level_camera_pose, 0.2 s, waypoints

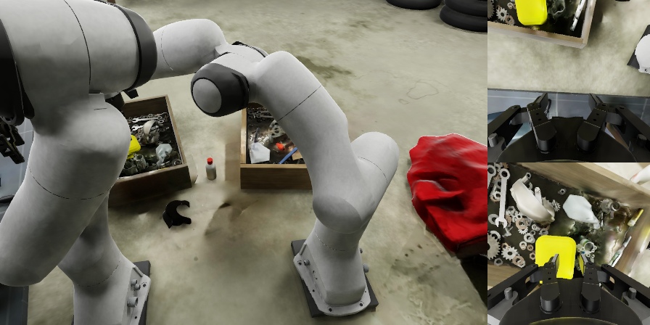R -409 640 780, 9 99 -7, 59 -11 -80, 36. L -595 521 568, -1 100 0, 47 1 -88, 70. Camera 794, 0 71 71, 100 0 0
R398660445509599493559489420036 L351630392499600500547501412070

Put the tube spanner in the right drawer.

R396659433511599488544484412036
